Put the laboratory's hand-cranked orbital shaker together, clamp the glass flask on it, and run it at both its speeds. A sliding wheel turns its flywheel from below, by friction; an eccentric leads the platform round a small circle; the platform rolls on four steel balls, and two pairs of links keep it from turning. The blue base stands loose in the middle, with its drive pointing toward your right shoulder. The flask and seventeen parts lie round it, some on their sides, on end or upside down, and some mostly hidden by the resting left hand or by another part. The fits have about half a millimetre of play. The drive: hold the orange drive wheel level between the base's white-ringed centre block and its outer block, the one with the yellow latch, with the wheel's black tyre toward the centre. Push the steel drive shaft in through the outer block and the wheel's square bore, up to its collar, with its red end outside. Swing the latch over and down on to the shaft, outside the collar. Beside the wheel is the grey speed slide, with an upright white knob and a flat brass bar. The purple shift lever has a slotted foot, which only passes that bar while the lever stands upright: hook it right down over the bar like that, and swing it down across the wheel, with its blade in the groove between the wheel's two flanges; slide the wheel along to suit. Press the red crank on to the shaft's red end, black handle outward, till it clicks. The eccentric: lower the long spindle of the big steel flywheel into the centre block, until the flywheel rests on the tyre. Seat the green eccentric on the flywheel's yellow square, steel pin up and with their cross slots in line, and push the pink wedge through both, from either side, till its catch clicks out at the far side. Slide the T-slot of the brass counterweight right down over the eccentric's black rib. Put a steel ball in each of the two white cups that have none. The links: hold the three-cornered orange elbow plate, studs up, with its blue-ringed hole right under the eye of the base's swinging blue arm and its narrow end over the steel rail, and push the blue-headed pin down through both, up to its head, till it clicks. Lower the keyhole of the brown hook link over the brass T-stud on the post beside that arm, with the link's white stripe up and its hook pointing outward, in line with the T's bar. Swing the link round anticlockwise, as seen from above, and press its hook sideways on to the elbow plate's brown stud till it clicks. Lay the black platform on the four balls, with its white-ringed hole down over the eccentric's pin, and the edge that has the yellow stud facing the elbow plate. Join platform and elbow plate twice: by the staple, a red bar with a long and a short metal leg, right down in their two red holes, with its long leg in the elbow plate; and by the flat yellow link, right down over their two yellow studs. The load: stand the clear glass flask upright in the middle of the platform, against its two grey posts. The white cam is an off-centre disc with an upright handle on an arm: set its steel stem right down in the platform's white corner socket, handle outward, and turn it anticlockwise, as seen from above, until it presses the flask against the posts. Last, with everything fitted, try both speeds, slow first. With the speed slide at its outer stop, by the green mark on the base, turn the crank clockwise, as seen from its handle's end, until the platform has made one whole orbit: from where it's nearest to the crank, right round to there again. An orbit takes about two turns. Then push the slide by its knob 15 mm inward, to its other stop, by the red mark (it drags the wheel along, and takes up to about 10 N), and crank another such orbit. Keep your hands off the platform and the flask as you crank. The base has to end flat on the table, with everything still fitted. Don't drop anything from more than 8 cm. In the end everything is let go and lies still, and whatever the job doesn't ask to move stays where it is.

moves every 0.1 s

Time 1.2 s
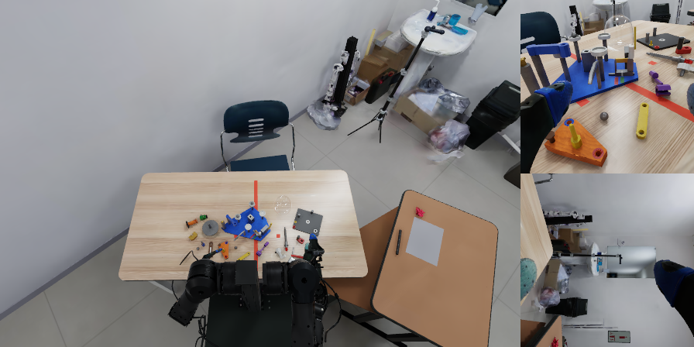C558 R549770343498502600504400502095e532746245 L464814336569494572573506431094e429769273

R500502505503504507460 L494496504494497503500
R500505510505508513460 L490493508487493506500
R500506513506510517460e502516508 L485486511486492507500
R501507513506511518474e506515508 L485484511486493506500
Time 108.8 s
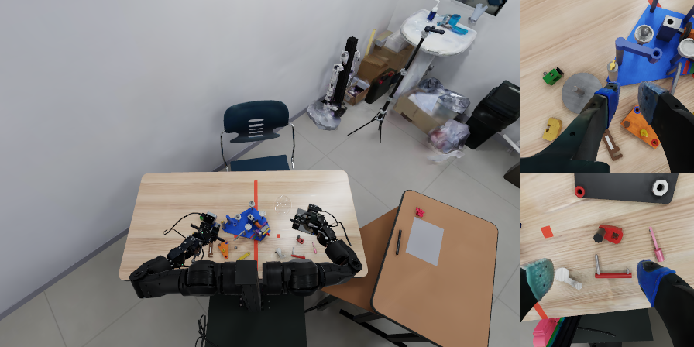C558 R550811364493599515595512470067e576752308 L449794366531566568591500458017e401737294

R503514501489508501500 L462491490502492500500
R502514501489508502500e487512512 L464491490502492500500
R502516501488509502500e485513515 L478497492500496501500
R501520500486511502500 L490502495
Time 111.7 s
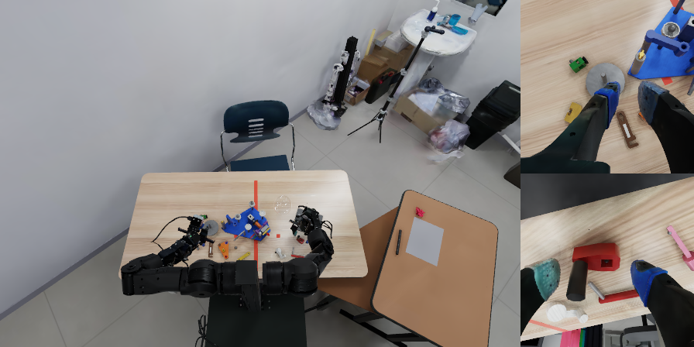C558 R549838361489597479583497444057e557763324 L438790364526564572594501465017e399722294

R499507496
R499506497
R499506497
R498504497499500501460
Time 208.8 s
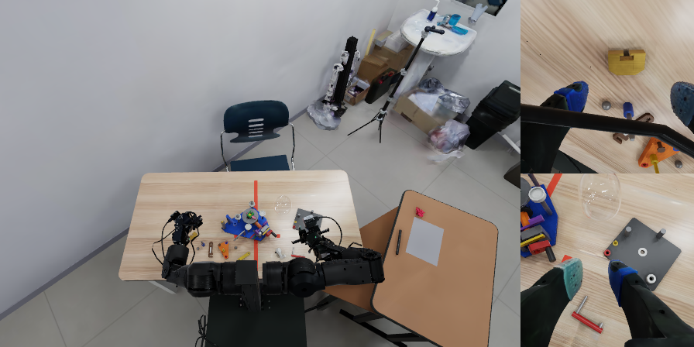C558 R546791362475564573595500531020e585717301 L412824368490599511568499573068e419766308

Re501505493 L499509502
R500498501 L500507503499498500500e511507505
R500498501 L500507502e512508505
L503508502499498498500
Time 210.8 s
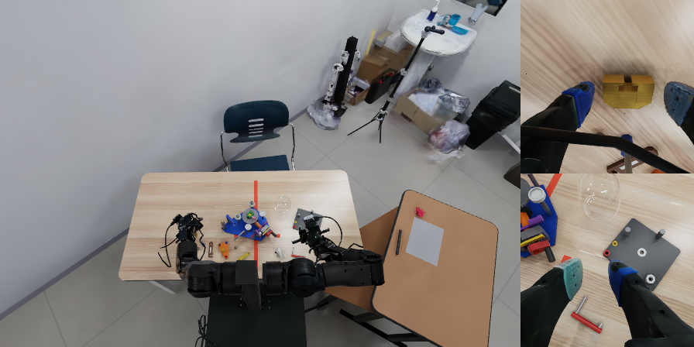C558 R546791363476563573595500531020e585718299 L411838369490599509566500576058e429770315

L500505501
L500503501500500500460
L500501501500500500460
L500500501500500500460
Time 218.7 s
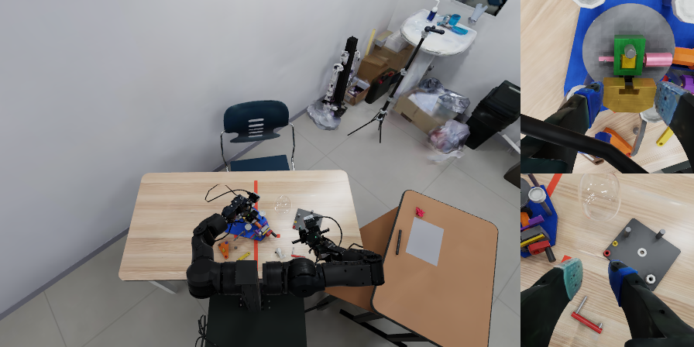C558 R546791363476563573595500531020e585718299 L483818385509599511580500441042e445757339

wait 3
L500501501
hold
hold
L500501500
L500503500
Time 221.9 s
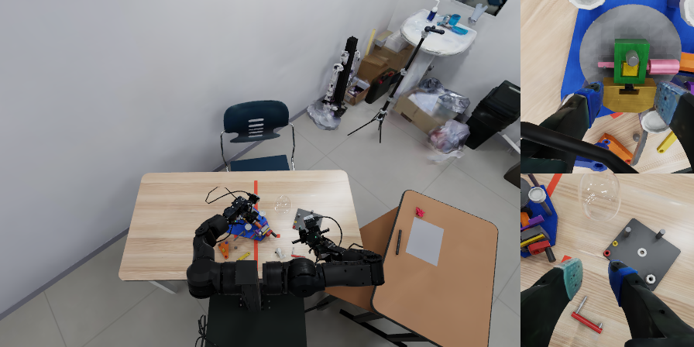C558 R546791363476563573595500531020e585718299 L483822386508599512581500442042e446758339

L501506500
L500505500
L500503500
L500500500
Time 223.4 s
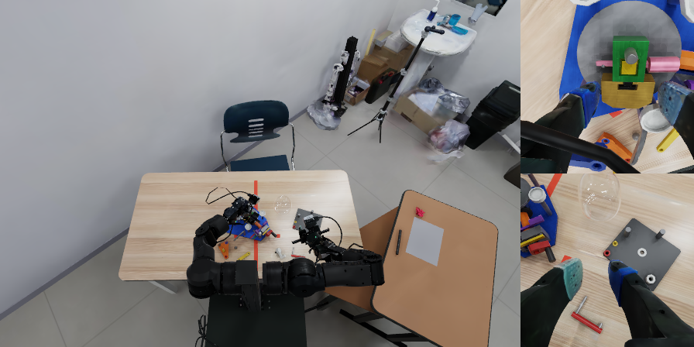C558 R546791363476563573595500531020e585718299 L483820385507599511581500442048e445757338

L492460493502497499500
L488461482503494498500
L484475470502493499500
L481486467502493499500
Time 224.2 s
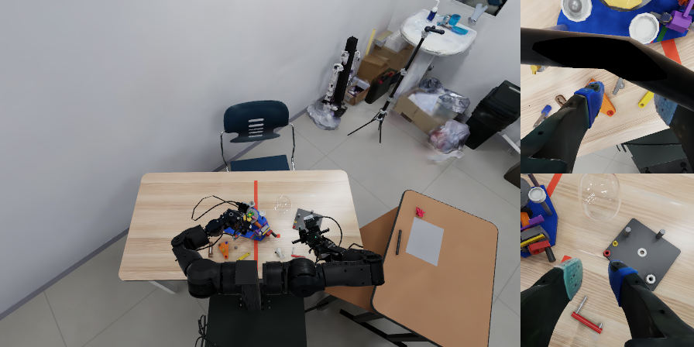C558 R546791363476563573595500531020e585718299 L475806366508598518590501457042e424757328

L483513470501494499500e479502477
L483518470501494499500
L484521470500494500500
L486525474500494500500
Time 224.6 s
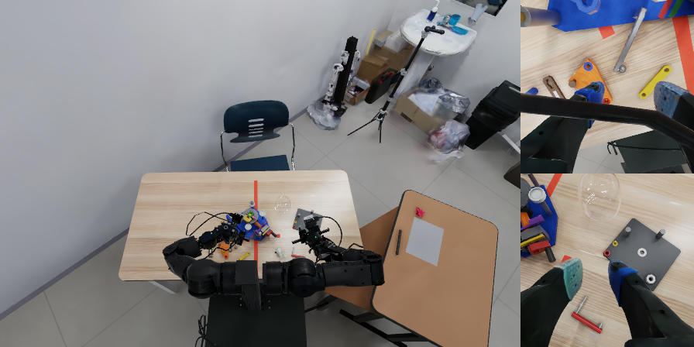C558 R546791363476563573595500531020e585718299 L469812356508597523594500465042e418758319

L488528478500494500500
L489528479499495500500e499516470
L493519485499497500500e502515475
L497517490498497499500
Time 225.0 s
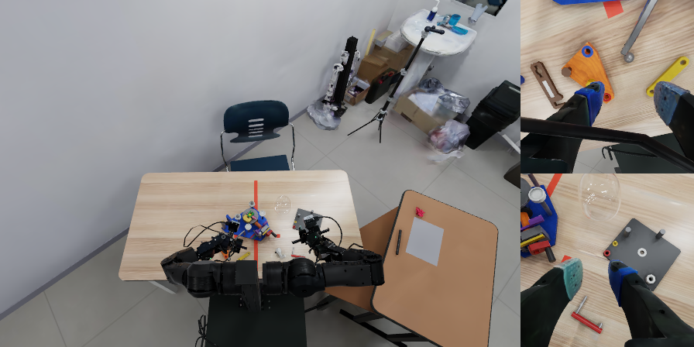C558 R546791363476563573595500531020e585718299 L466820351507597524595501470042e416762310

L501518494499498499500
L500516499
L501513498
L501510499e508511489
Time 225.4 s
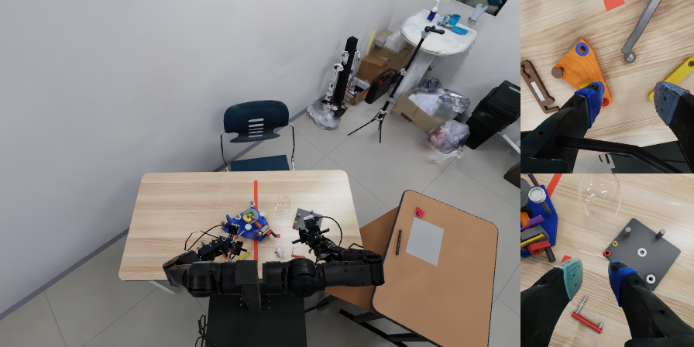C558 R546791363476563573595500531020e585718299 L466826350507597525596500471042e418765308

L501509499500499500500e509512487
L501510497
L502510496
L501509498
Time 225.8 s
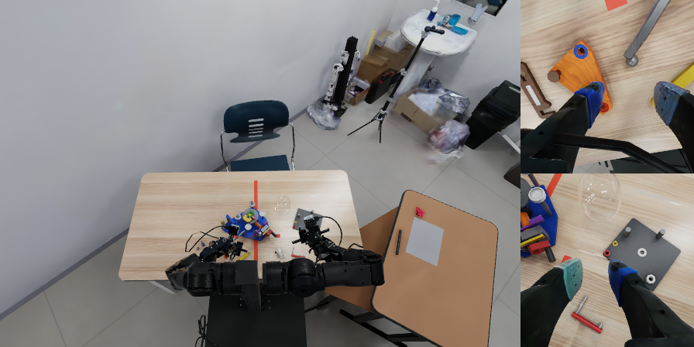C558 R546791363476563573595500531020e585718299 L466829350507597525596500473042e420768304

L501505500e507507492
L501503500e506506492
L501501499
L501501498
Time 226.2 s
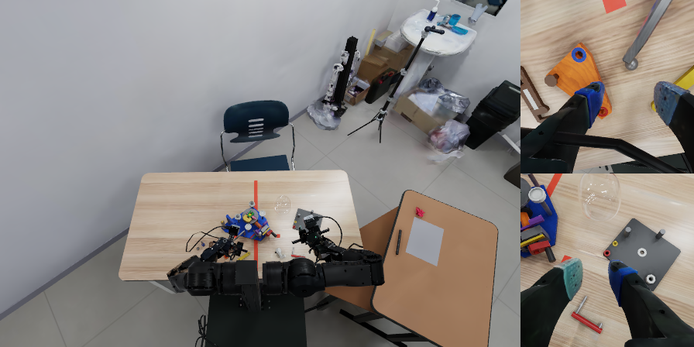C558 R546791363476563573595500531020e585718299 L466830350507596525596500472042e422769303

L501501498
hold
hold
hold
hold
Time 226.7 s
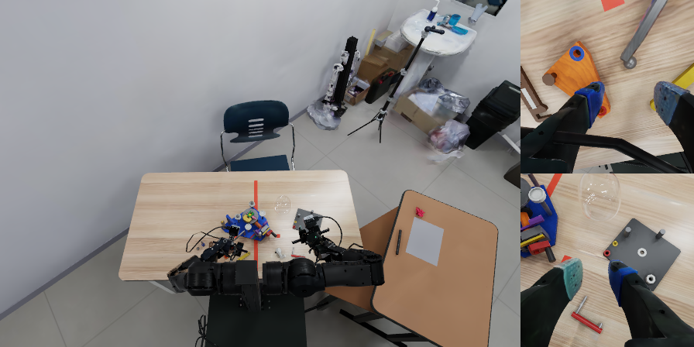C558 R546791363476563573595500531020e585718299 L466830350507597525596500472042e422770303

L501507503500499500487
L503513505500499500487
L504514506501499500493
L505510506
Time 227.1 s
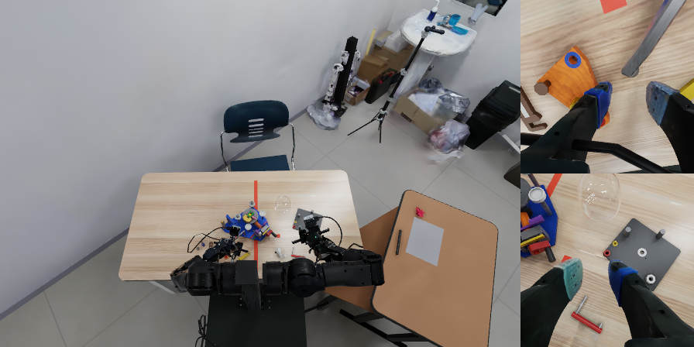C558 R546791363476563573595500531020e585718299 L466835351506597524596500474029e425771303

L503508505
L502507504e509506495
L501506504e509506494
L502507502
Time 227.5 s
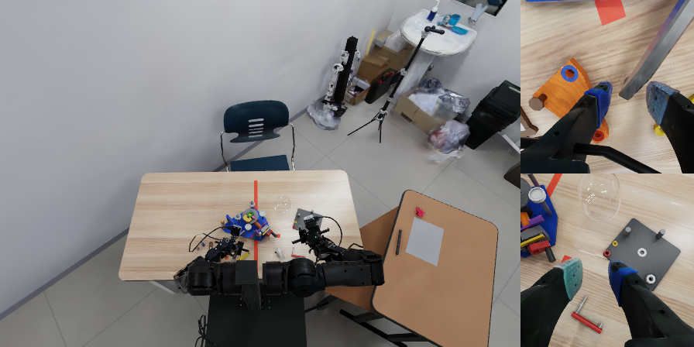C558 R546791363476563573595500531020e585718299 L467838353506596525596501473029e427773302

L502507500
L501505501
L501504503
L501502502500500499470
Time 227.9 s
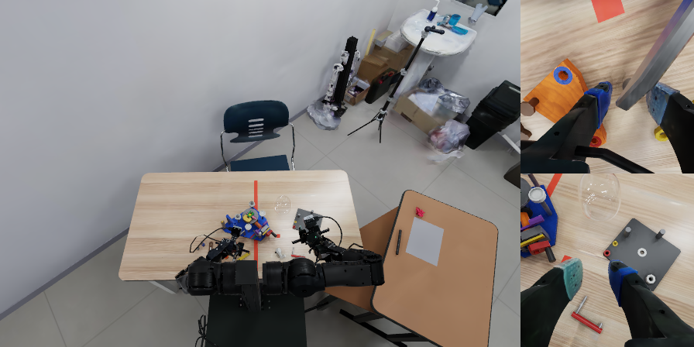C558 R546791363476563573595500531020e585718299 L468840352507597524596500473023e428774302

L501500502500500499470
L498500502500500500483
L498500502501500500487
L497500502501499501487
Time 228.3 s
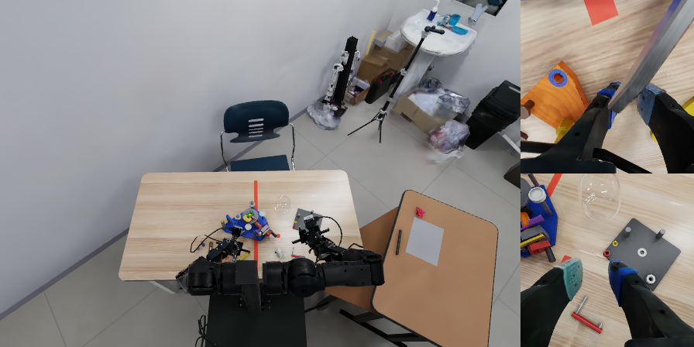C558 R546791363476563573595500531020e585718299 L468840353508597524596499472013e429774302

L498500502501499501487
hold
hold
hold
hold
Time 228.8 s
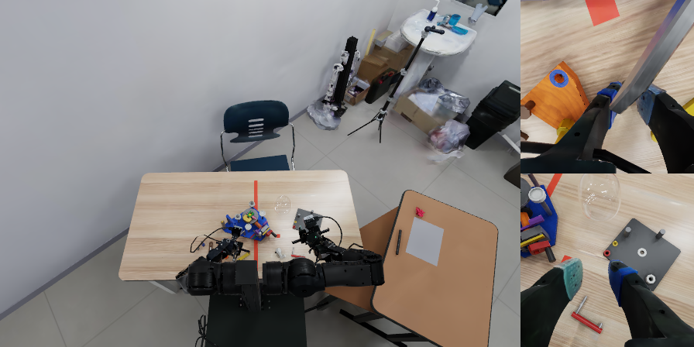C558 R546791363476563573595500531020e585718299 L468840353508597525596499473013e428774302

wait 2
L497489494499500500490
L496477487499500501490
L505462482502505499490
L513455480506508496490
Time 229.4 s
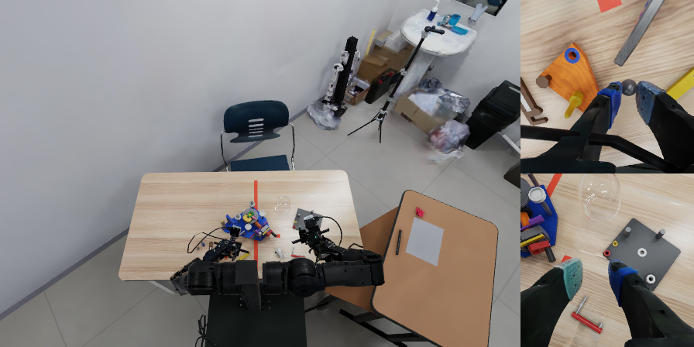C558 R546791363476563573595500531020e585718299 L468829350507596528596501472013e425772301

L521451494508510495490e493496492
L525452507508511495490e502501503
L526462524509509494490
L523473532508508495490
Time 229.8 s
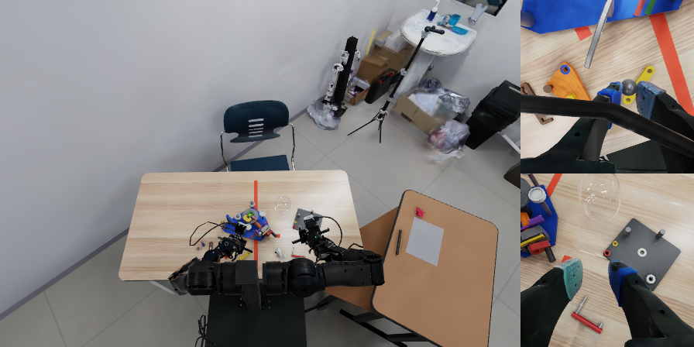C558 R546791363476563573595500531020e585718299 L476814352516592535591499459013e424771302

L518480533507506497490
L516488534506505497490
L514494532505505497490
L511497529504504497490
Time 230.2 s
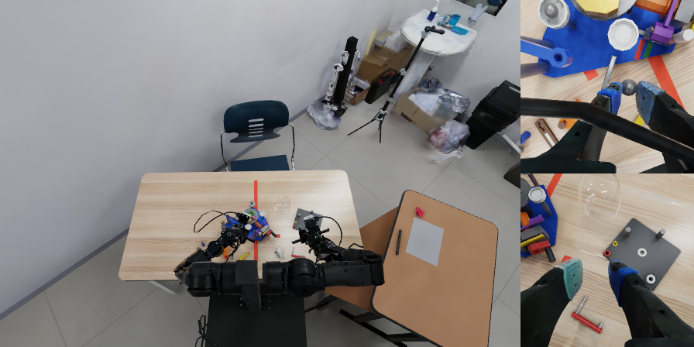C558 R546791363476563573595500531020e585718299 L480812364520589540589501454013e428772309

L510497524503503497490
L508497516502502498490
L506501511502502498490
L506504508501502498490
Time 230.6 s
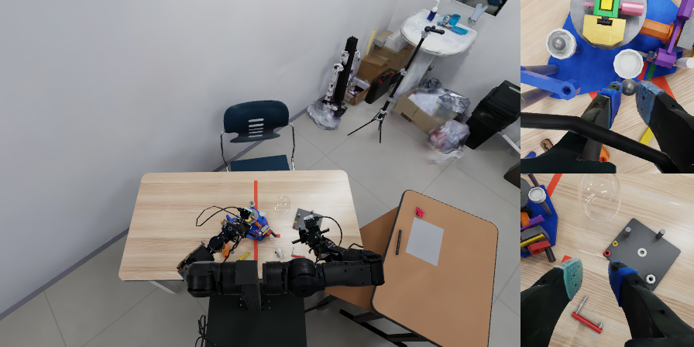C558 R546791363476563573595500531020e585718299 L481813370522588542588501452013e430772312

L504506505
L505504505501502498490
L505503504501502498490
L505504504
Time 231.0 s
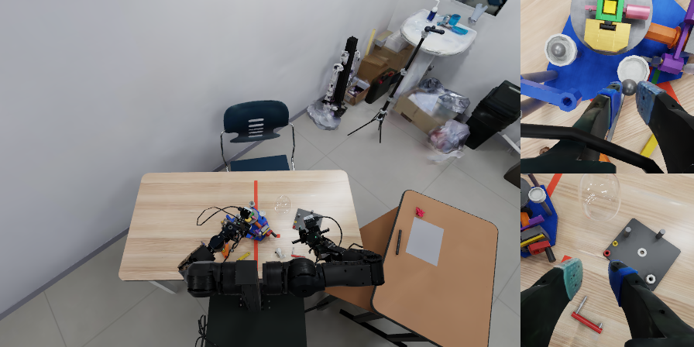C558 R546791363476563573595500531020e585718299 L481815372523588542588500452013e431772312

L505504504
L505502503501502499490
L505500502
L505498501
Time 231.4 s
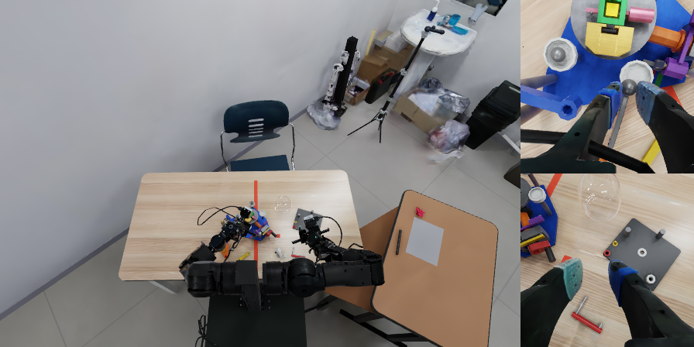C558 R546791363476563573595500531020e585718299 L481817373523588543588500452013e432772312

L505497501
L504497500
L504497500
L503498500
L502499500
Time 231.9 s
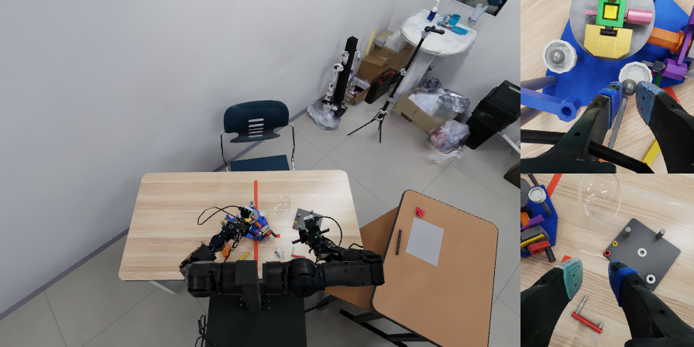C558 R546791363476563573595500531020e585718299 L482817373524587543587500451013e432773313

hold
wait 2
L501502500
L502504500
L503506499
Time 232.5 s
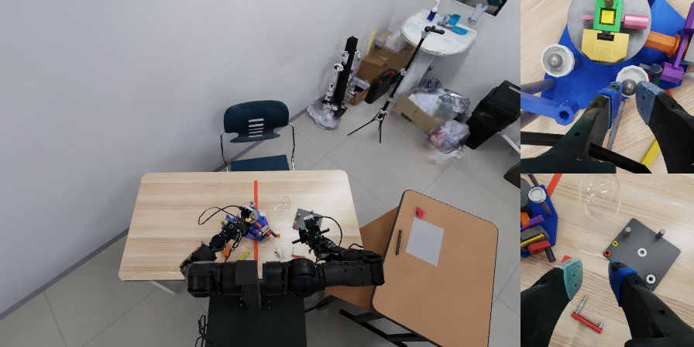C558 R546791363476563573595500531020e585718299 L483817374525587543587500451013e432773313

L503507498
L503507497499499501490
L503507498
L502505498
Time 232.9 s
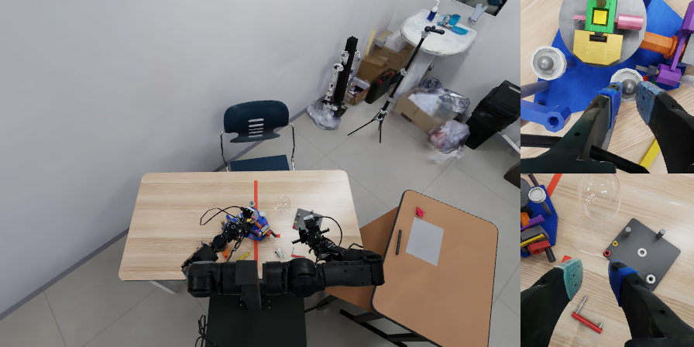C558 R546791363476563573595500531020e585718299 L484818374524587543587500451013e433773313

L501503499
hold
hold
L499502499
L499502499
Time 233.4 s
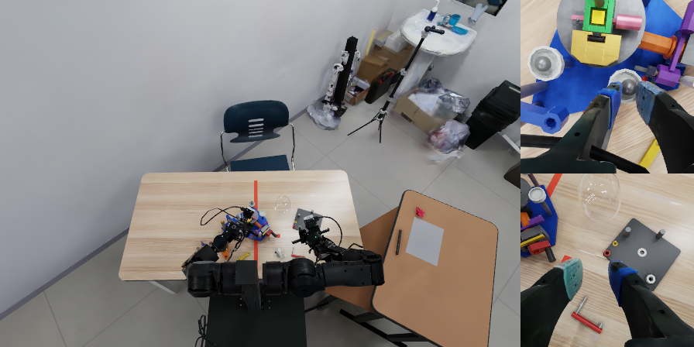C558 R546791363476563573595500531020e585718299 L484819374524587543587500451013e434773313

hold
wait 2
L499500500500500500514
L499499501500500500512
L499499501500500500510
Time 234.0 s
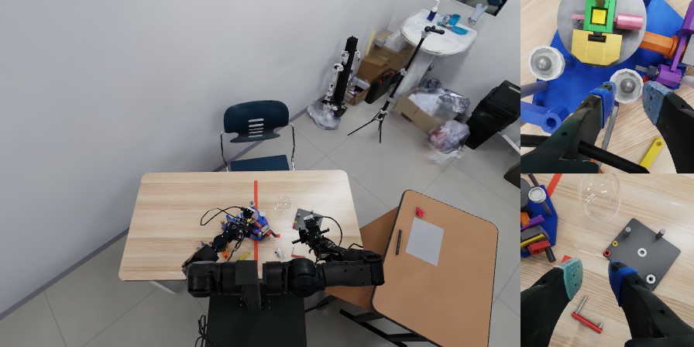C558 R546791363476563573595500531020e585718299 L484819374524587543587500451023e434773313

hold
hold
hold
L494490491499499500500
L490479482498499500500
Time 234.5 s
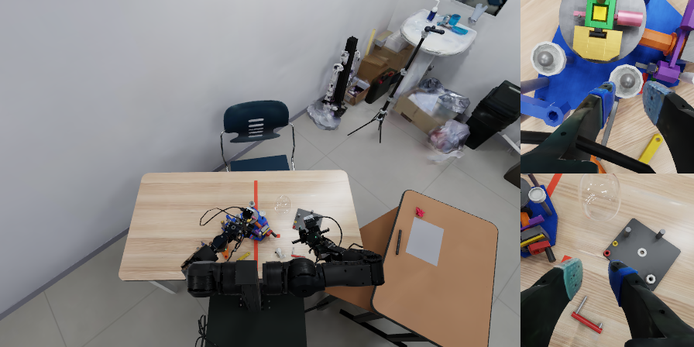C558 R546791363476563573595500531020e585718299 L484816372524587542587500451024e432773312

L479469478
L468466480
L461474484501500501517
L461483486501501501517
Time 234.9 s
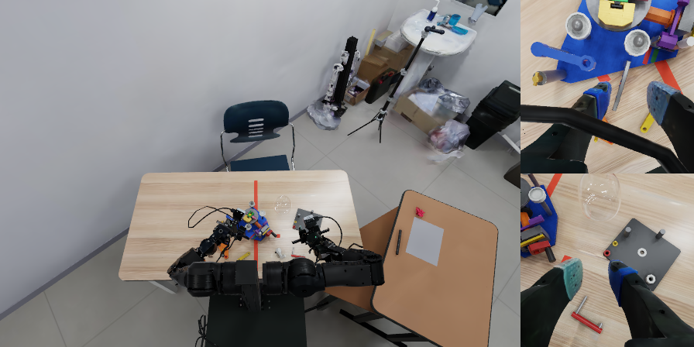C558 R546791363476563573595500531020e585718299 L473805365525587542587499451035e421768306

L465491486500501501510
L464496486
L463500484
L461503482
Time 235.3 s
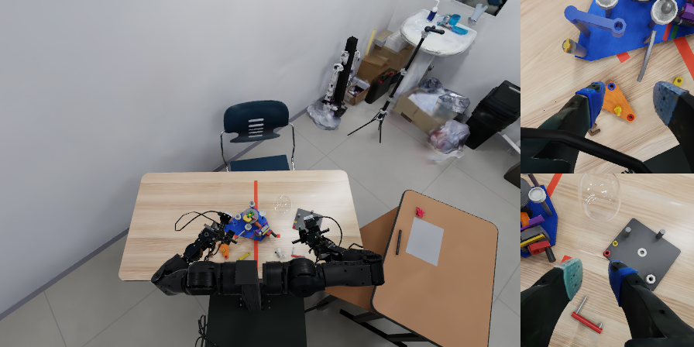C558 R546791363476563573595500531020e585718299 L460802360526586543587499451040e411759298

L461507482
L461510482
L461512482
L461515482498500502500e483458490
